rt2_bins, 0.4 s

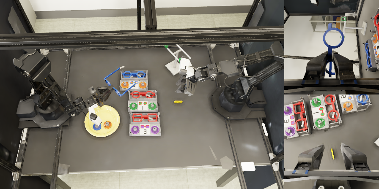R 30 -170 146, 14 61 -78, 97 -24 -2, 39. L 13 145 185, 45 -88 15, 9 -12 -99, 7. Camera -628 38 1175, 52 -3 -86, -5 -100 0

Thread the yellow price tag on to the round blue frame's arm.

0 125 118 108 73 130 144 95 127 127 129 128 128 128 255
